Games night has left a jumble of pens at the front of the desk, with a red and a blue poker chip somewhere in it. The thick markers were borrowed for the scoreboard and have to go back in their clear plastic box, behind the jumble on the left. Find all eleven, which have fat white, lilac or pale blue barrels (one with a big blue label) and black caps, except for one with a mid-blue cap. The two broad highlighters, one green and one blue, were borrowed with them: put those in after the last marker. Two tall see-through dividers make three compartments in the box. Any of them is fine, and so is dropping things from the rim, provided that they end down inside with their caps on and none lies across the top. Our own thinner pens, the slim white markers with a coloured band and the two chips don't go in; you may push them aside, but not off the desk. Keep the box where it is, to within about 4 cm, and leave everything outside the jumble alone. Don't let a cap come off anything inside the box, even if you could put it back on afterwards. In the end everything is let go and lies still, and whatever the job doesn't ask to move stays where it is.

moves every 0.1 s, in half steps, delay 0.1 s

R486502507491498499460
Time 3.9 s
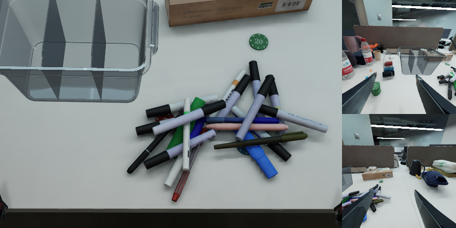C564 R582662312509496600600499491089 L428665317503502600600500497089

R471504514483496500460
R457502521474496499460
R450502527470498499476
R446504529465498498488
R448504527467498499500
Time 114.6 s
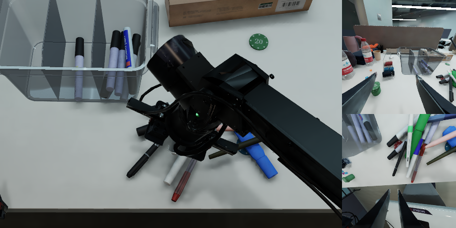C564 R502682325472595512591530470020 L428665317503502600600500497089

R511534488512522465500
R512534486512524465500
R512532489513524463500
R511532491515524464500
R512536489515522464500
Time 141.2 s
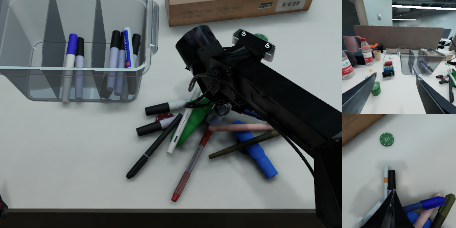C564 R537706362528587541584498446008 L428665317503502600600500497089

R487446484489500509513
R487442484484500513500
R491446482478500514500
R494450481475502515500
R497472486483502510500
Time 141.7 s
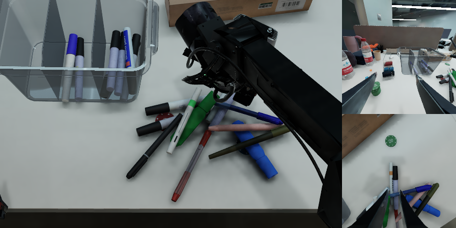C564 R534693360522592534584500447026 L428665317503502600600500497089

R500498486488500504500
R500508490492500502500
R496506495
R497504498
R497504498
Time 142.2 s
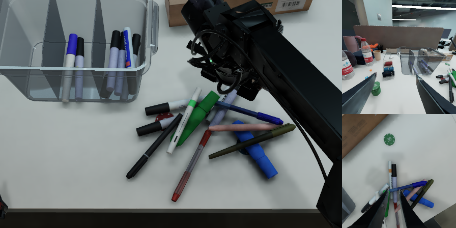C564 R534691359520594528584499446026 L428665317503502600600500497089

hold
hold
hold
hold
R485506475495498514500
R471510454490494529500
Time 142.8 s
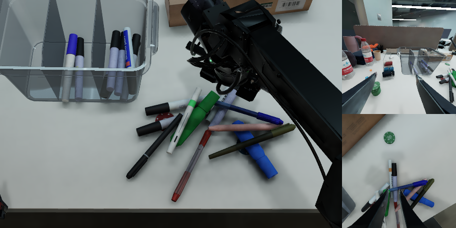C564 R534692358518595526584499446026 L428665317503502600600500497089

R466522450491492535500
R465528462495492533500
R479550485499496519500
R488560504502498508500
R494550515
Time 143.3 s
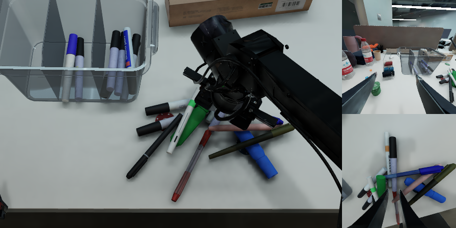C564 R528701349499598519585511448026 L428665317503502600600500497089

R495544514
R496526509
R495516507
R498508503
R499506502
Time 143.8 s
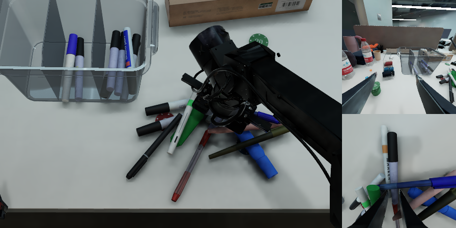C564 R528708351498598520585512448026 L428665317503502600600500497089

R499506502502498501479
R500506500500498500479
R502506497498498499490
R502508497498498499493
R502508497498498499493
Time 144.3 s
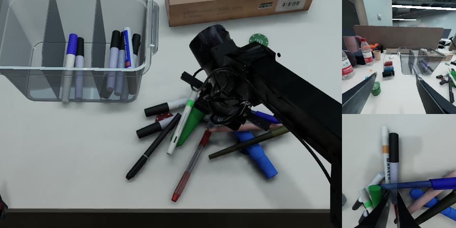C564 R527708351497598522585514449014 L428665317503502600600500497089

R502506497498498499493
R503498495
R503488495
R503472492
R502454494
R494432501506492509490
R491420503510488517490
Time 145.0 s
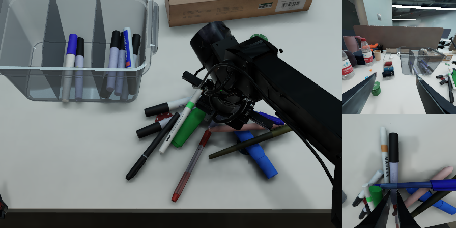C564 R528704350498598519585512449014 L428665317503502600600500497089

R487422505512480525490
R485430504512476528490
R482434505514472529490
R478432507517472531490
R477430509517470531490
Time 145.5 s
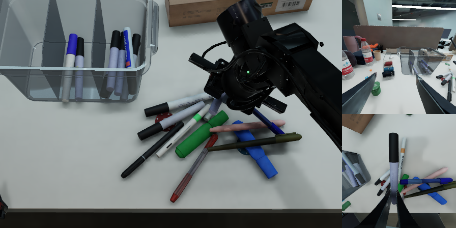C564 R526688351476594525588532464013 L428665317503502600600500497089

R477430509517470531490
R483452508513480521490
R487472505509490511490
R492484504505496506490
R493486503504498505490
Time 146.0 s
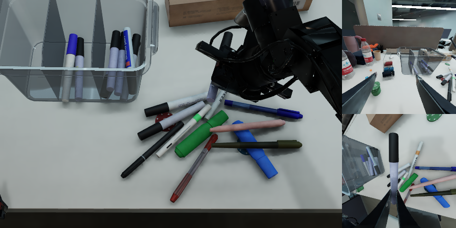C564 R523680352459587527585547477013 L428665317503502600600500497089

R493488503505498503490
R493488503505498503490
R495490504
R497494501
hold
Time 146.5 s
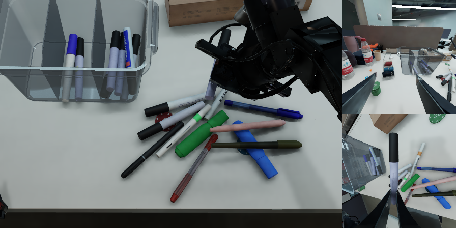C564 R523679352458586528585548479013 L428665317503502600600500497089

hold
hold
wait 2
R485488504504496501490
R471476507506494502490
R456460511511492502490
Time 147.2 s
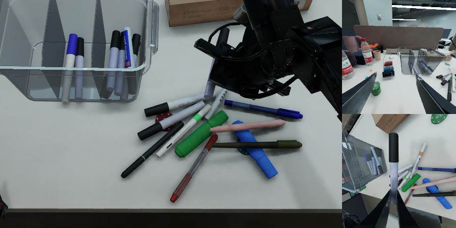C564 R521677353457585529585550481013 L428665317503502600600500497089

R452462513509490501490
R452464513508490498490
R452466513508492498490
R453464512510492500490
R452464513510492500490
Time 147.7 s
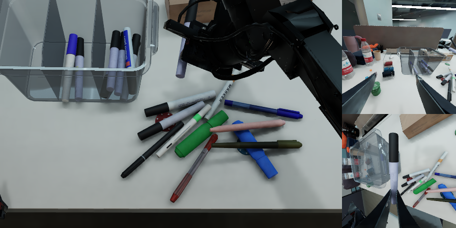C564 R509665356451581533584554494013 L428665317503502600600500497089

R451466515510490500490
R448470516510490500490
R445478516510490500490
R443484517511490498490
R440492517513488499490
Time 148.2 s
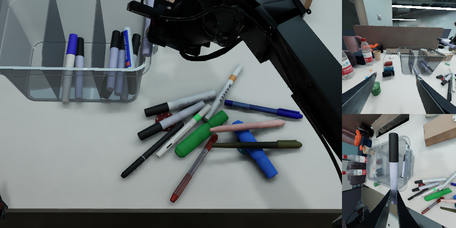C564 R495656360446576537583556507013 L428665317503502600600500497089

R437500518513488499490
R435504521516488501490
R434506523518488502490
R433504524521488505490
R433506524523490506490
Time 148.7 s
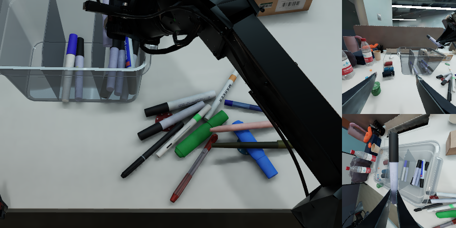C564 R480655363440570539580556522013 L428665317503502600600500497089

R438518523518490505490
R447526522515492503490
R464526517511494502490
R478526511507496500490
R483524510
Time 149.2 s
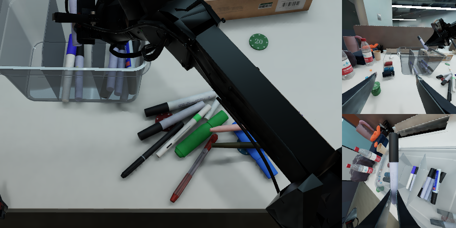C564 R468660367435564541576555534013 L428665317503502600600500497089

R486528507
R488530507502498497490
R491524506
R493520507
R494512505
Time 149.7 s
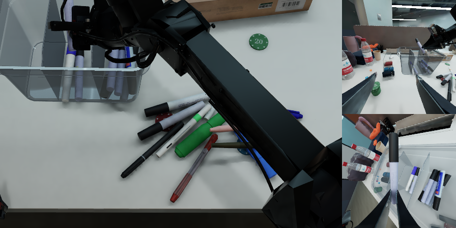C564 R465665367435564540576554537013 L428665317503502600600500497089

R495514507
R495520507
R495520507
R497514505501500498519
R497510505501500498519
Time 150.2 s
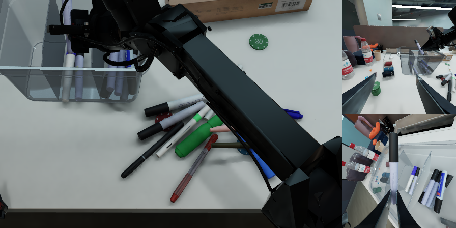C564 R465667367435564541576554537015 L428665317503502600600500497089

R498506503501500498514
R499506504
R499504502
R499506502
R501504503
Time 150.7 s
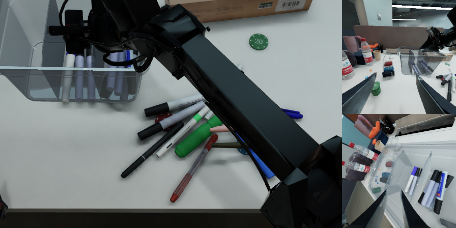C564 R464668368435564540576554538030 L428665317503502600600500497089

R501504503
hold
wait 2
R511490495
R522480489499502497500
R540464481499502494500
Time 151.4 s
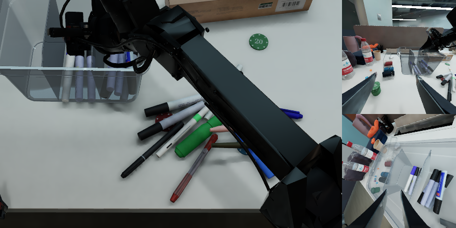C564 R465669367436565540577553537030 L428665317503502600600500497089

R553450478500504493500
R559456475500504490500
R562468472499506484500
R566484470496506478500
R570492468495508475500
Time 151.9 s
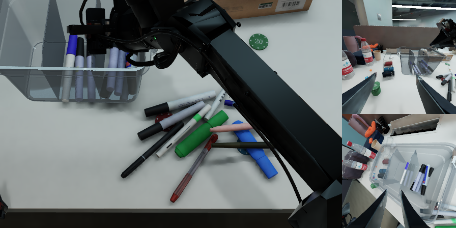C564 R477660362442570542582547534030 L428665317503502600600500497089

R571502466495508475500
R571508466495508475500
R569512470497508476500
R569514470497508479500
R569514470497508479500
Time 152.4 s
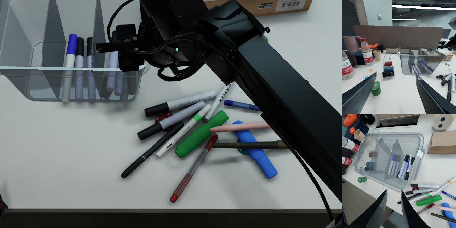C564 R491661354459581542591531529030 L428665317503502600600500497089

R569514470496506481500
R569516470496506481500
R569518470496506481500
R569518470499508480500
R567518469499508480500
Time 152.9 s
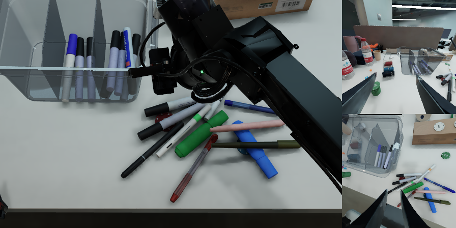C564 R506665347473587542595518524030 L428665317503502600600500497089

R562516472498506482500
R555514477496506485500
R545512480497504486500
R531508487498504492500
R527506489500504493500
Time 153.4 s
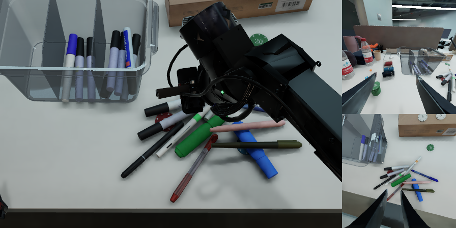C564 R518669342485590541598507520030 L428665317503502600600500497089

R525506488499502494500
R527504489500502493500
R523504491499502494500
R523504491499504494500
R521506490497504493500
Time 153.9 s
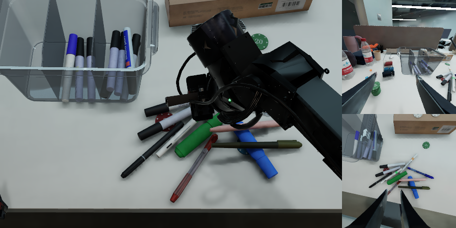C564 R521670340489590541598503519030 L428665317503502600600500497089

R522506489497504493500
R520504489499502494500
R514502493
R511500495
R509502497
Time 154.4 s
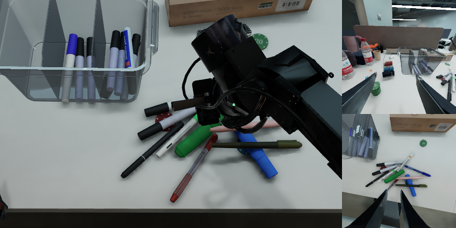C564 R524670339492591541598501519030 L428665317503502600600500497089

R508502498
R507500497
R506500499
R506500499
R504500498
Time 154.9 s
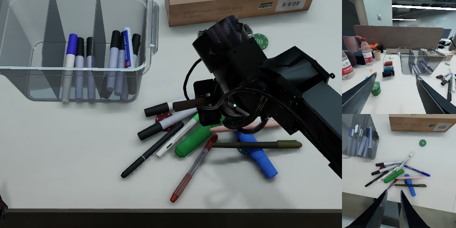C564 R524670339492591541598500518030 L428665317503502600600500497089

hold
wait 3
R499506504499510502495
R498510511498518503495
R496516519495530507500
R497522522494538508500
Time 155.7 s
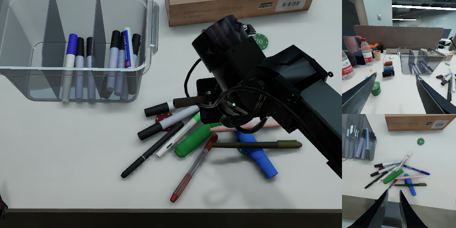C564 R525671340494591541599501511026 L428665317503502600600500497089

R496522524496542509500
R496522524496544509500
R496522524496544509500
R498522525496544509500
R498522525496544509500
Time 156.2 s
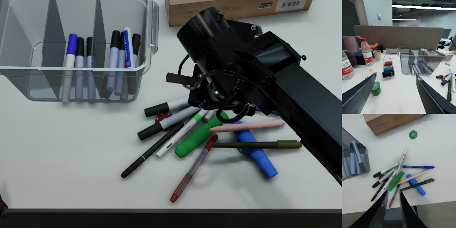C564 R524676345501592538598508480026 L428665317503502600600500497089

R498522525496544509500
R497522522493544510500
R500522522493544510500
R498524521494544508500
R498524521494544508500
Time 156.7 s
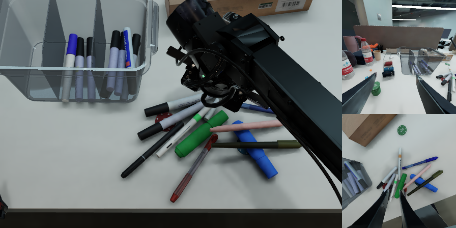C564 R523681351506594534585513449026 L428665317503502600600500497089

R498524521494544508500
R498524521494544508500
R498524521494542508500
R496524519494542508500
R499524516494540508500
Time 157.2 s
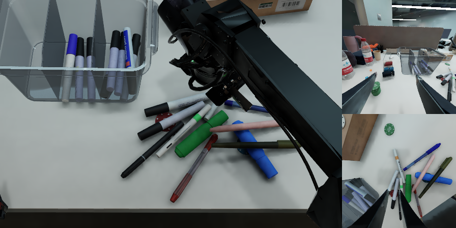C564 R522686356510595528563516424026 L428665317503502600600500497089

R497522512494536508500
R497518508494528508500
R498512503495518504500
R498512503495516504500
R498514506495518504500
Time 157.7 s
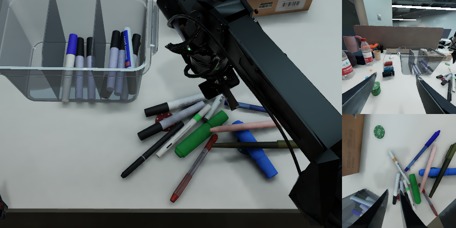C564 R522689360511596524543517411026 L428665317503502600600500497089

R497516508494520505500
R498516506495522504500
R500512500496514502500
R501508496497506501500
R498504496
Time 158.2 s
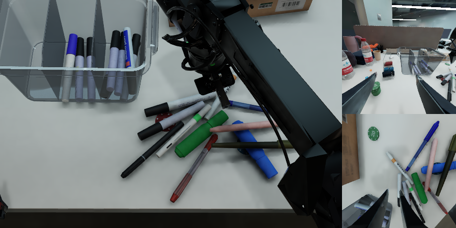C564 R522691362512597521531516406026 L428665317503502600600500497089

R498504496
R497502498
R497502498
hold
R499504497
R499504497
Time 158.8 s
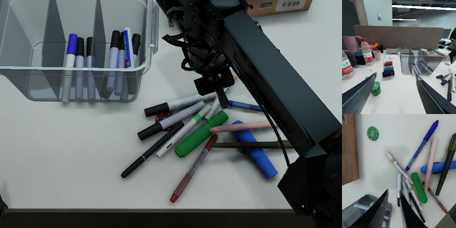C564 R522691361512597521531516406026 L428665317503502600600500497089

hold
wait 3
R500528500496500499500
R498554499494500498500
R501572503
R505572511
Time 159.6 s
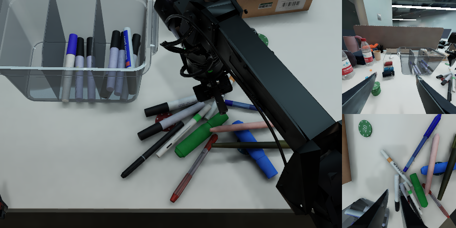C564 R522698360513598517531512406026 L428665317503502600600500497089

R504554515
R504540515
R504524512
R503514509
R503508507
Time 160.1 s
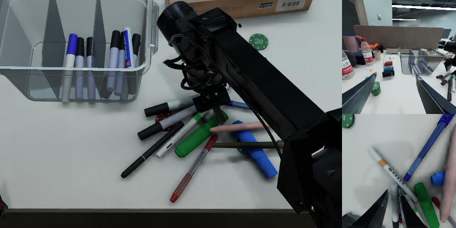C564 R523709362513598517530513405026 L428665317503502600600500497089

R502504504
R502502501498500499480
R502500501498500499480
R503500502500500500490
R504500501500500500491
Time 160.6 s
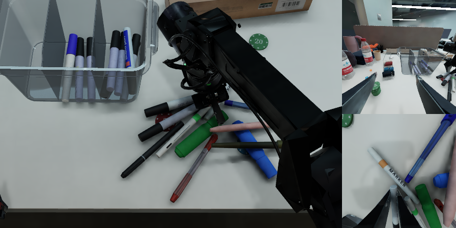C564 R523709362513598517530512405015 L428665317503502600600500497089

R502500501500500500491
R502500501500500500491
R501490498
R498482499
R499464497
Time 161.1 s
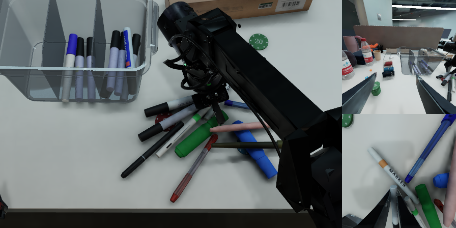C564 R523709362513598517530512405015 L428665317503502600600500497089

R498450499
R496438499505492496490
R493428500509484494490
R492424502516472491490
R490422508521466490490
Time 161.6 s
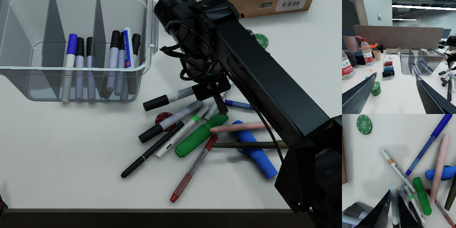C564 R522698362514597520536514408015 L428665317503502600600500497089

R491424513524464490490
R490430515524464490490
R488430514524464490490
R488428514524464490490
R492450512517476492490
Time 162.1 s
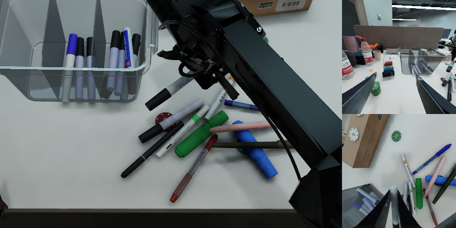C564 R519683364512592537561523424015 L428665317503502600600500497089

R496472509511490495490
R501488506
R501492503
R499492504
R499492504
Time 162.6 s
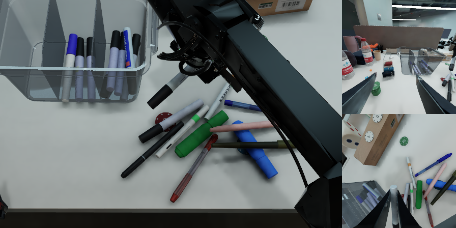C564 R519680365511590542567525430015 L428665317503502600600500497089

R499492504
R498494503
R499494502
R499494502
R500496500
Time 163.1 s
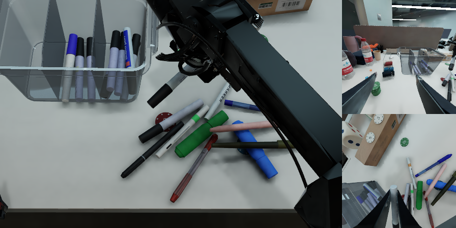C564 R519679365511589543567525431015 L428665317503502600600500497089

hold
hold
hold
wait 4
R503480499501502503490
R506460499
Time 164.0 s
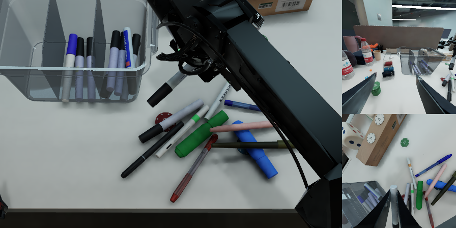C564 R519678365511589544567526431015 L428665317503502600600500497089

R509440497507504507490
R513434495512506511490
R515430496515508513490
R513426499518508512490
R512430501515508510490
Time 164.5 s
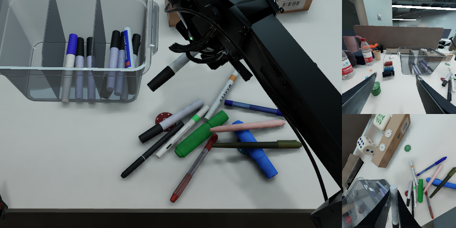C564 R520663364506585552564536432015 L428665317503502600600500497089

R512430501512506508490
R497434505509498504490
R483438508512492501490
R458468515516482494490
R439496519517472490490
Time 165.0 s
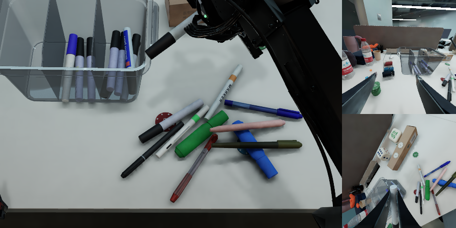C564 R519645366501578563561549438015 L428665317503502600600500497089

R426504527521468490490
R424500533524468490490
R424498533524468490490
R424498533524466490490
R423506532521466487490
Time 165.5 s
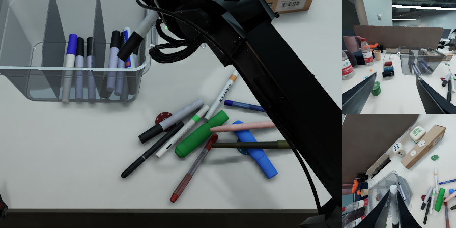C564 R503644370490567574577552463015 L428665317503502600600500497089

R423506532521466487490
R418504529521464490490
R418500529523462491490
R418498529524462493490
R418498529526462494490
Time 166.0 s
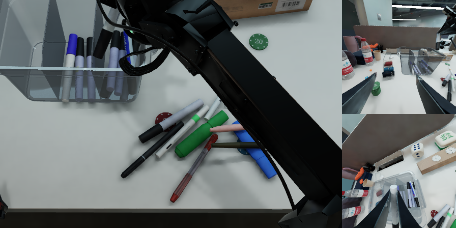C564 R486645377476556579588547493015 L428665317503502600600500497089

R418502529525462495490
R417506526527462496490
R429526522524468497490
R436542519521470495490
R454558514509478494490
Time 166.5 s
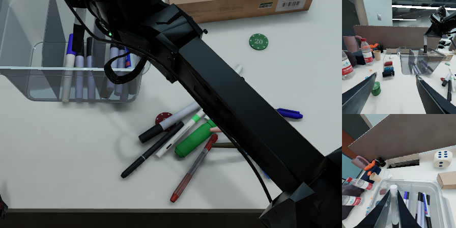C564 R471648382458543580588541524015 L428665317503502600600500497089

R468560507502484494490
R482546505501490496490
R487538505499492497490
R488534504497494498490
R491534503495494497490
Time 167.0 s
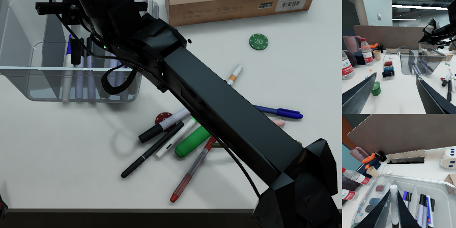C564 R466659383454545577588536531015 L428665317503502600600500497089

R491530503495494497490
R493524503
R493520503498496499490
R493516503
R493516503
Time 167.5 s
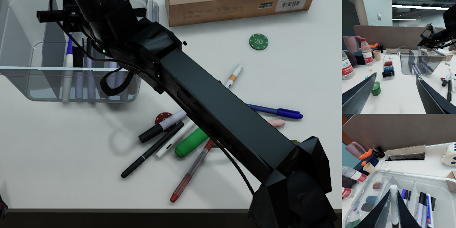C564 R465665384455548575588534532015 L428665317503502600600500497089

R492518502500496500490
R492520502
R492512502499496502517
R492510502499496502517
R492506502499496502513
